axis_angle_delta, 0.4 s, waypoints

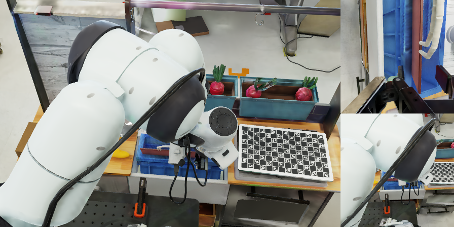R 516 -259 119, 37 16 -91, 92 5 38, 46. Camera -185 -266 1120, 64 9 -76, 13 -99 0

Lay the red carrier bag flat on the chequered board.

position: 0.6 0.0 -1.3; rotation: -0.71 -0.70 -0.02 0.2; gripper: 4.7
